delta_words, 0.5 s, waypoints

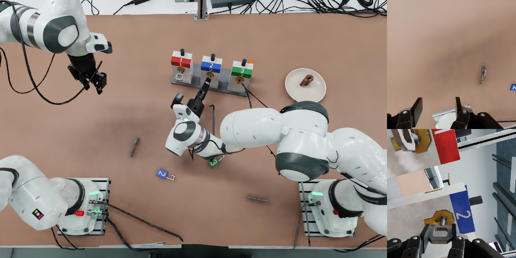R 46 914 527, 40 4 91, 25 -97 -6, 35. L -394 777 423, -10 95 -30, 93 -1 -36, 52. Camera 1043, -2 95 32, 100 2 0

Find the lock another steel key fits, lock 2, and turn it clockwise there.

R right 2 up 1 away 5 cw 1 tipleft 9 close 35 L right 0 close 1
